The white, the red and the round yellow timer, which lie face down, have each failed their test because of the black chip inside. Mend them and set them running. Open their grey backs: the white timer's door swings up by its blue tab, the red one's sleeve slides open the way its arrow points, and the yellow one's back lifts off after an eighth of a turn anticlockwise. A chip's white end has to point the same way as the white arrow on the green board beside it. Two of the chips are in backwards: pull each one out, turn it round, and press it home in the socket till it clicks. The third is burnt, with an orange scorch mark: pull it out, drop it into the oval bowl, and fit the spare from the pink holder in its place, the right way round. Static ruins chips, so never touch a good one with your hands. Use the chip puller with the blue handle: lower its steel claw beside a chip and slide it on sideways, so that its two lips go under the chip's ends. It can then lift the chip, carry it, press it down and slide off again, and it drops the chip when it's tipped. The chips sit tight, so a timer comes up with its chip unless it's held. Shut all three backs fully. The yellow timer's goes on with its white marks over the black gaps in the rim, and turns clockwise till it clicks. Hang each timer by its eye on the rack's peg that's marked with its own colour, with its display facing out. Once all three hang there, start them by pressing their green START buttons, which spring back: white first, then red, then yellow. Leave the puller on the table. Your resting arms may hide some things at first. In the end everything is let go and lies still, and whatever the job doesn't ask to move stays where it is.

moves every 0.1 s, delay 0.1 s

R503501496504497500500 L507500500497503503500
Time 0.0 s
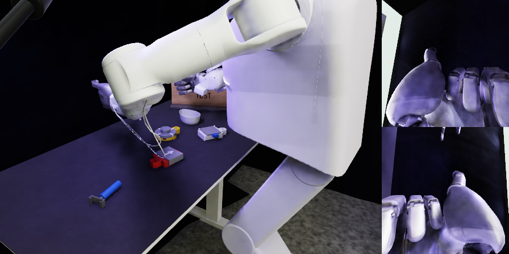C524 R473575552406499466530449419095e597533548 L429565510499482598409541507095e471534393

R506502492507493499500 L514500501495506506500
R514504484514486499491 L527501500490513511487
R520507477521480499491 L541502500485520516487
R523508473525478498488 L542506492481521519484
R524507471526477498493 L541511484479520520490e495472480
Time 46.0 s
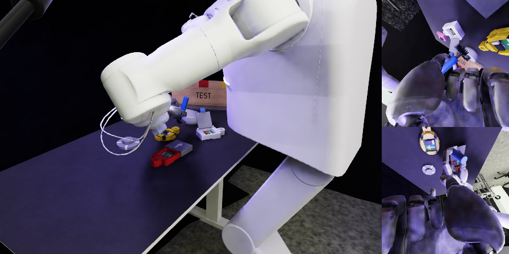C524 R479565507482597485598518500035e573478539 L495594496567561542455489588016e474538382

R529500484512466505500 L521501485498518505490
R528501485512466504500 L513500491499510503490
R529504484512465504500 L506500496499505501490
R529506484513465504500
R528509484513466504500
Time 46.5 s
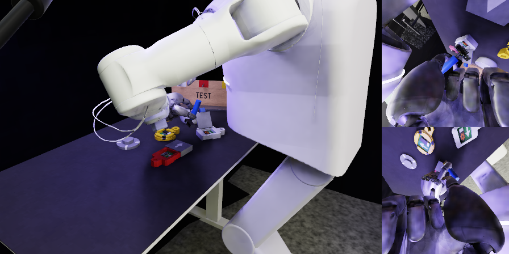C524 R495566498480598496575518564035e575472537 L503594490571566523478490597016e473535384

R528512483512466504500
R525513485510470503500
R522513488509474503500
R515509492506483502500
R508505494503490501500
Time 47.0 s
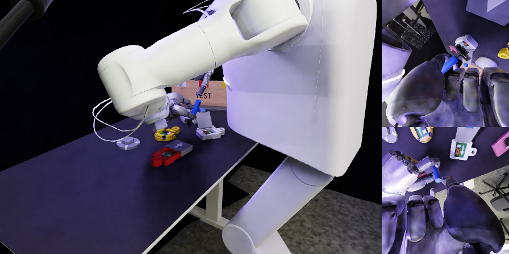C524 R509572490474596502528506596035e572469533 L503594490571566523478490597016e473535384

R503502497502495501500e496495493
Re497496495
hold
hold
hold
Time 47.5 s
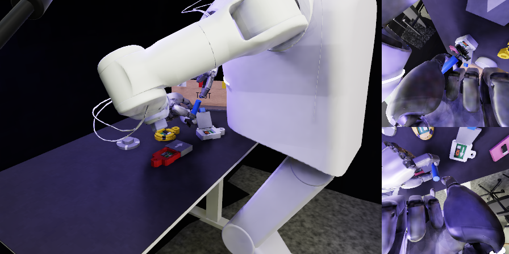C524 R510573489473596503522504598035e570468531 L503594490571566523478490597016e473535384

R499503500
R498507501501499501500
R495513501502499503500
R494517501502499503500
R494516501
R495515501
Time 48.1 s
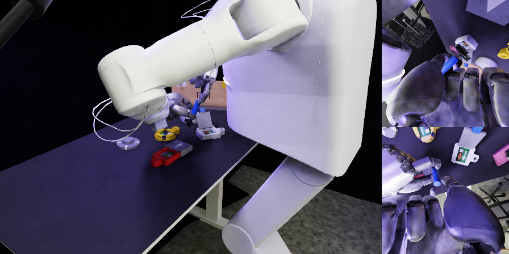C524 R508579490470595504520502598035e568471531 L503594490571566523478490597016e473535384

R497511501
R498506501e493501495
R499502500500500500470e495498495
R499500500500500500470
R499500500500500500490
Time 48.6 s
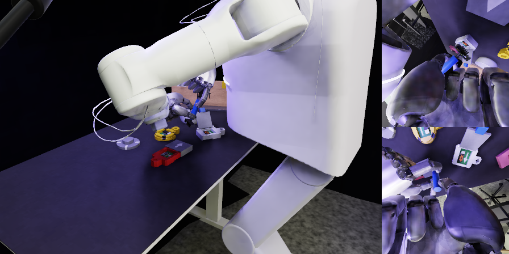C524 R507583490470595504520502598017e564473530 L503594491571566523478490597016e473535384

R500500500500500500493
R500500500500500500493
R500500500501500500493
L500500500500500500524
L500500500500500501524
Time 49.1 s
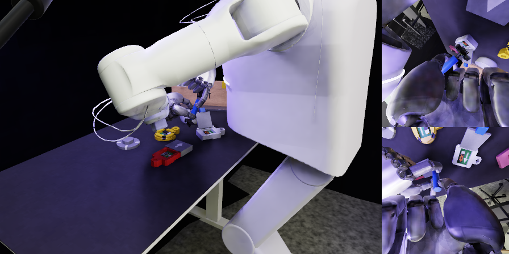C524 R507583490470595505520502598017e564473530 L503594491571566523478490597018e473535384

L500500500500500501517
hold
hold
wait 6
L498498499
L495495498
